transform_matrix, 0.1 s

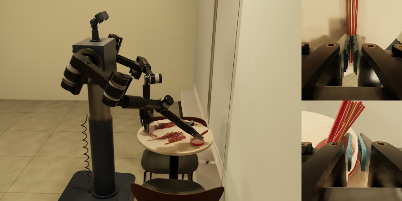R 646 -120 60, 71 29 -64, 38 -93 0, 8. L 307 -1 32, 0 0 -100, -60 -80 0, 5. Camera 521 -1775 891, -10 93 -34, 99 11 0
right matrix: 0.591 0.375 0.714 0.646 0.241 -0.927 0.288 -0.120 0.770 0.002 -0.638 0.060; gripper: 0.008
left matrix: 0.799 -0.601 0.005 0.307 -0.601 -0.799 -0.003 -0.001 0.006 0.000 -1.000 0.032; gripper: 0.005

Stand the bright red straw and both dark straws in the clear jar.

right matrix: 0.592 0.374 0.714 0.646 0.240 -0.927 0.286 -0.120 0.770 0.002 -0.639 0.060; gripper: 0.003
left matrix: 0.801 -0.598 0.002 0.307 -0.598 -0.801 -0.005 -0.001 0.005 0.003 -1.000 0.043; gripper: 0.001
